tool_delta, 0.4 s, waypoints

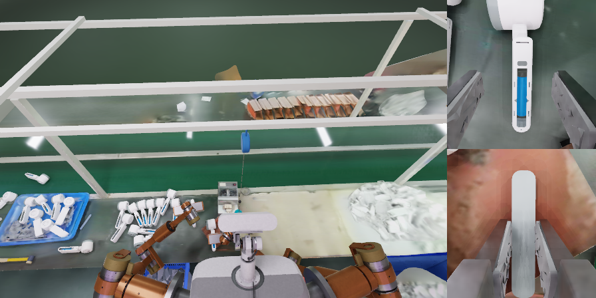R -19 1242 417, -4 92 38, 99 -1 12, 12. L -204 1189 541, -7 94 34, 98 0 21, 38. Camera 1297, -1 76 65, 100 1 0

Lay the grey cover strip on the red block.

R501501500500500501513 L498501528500500501499
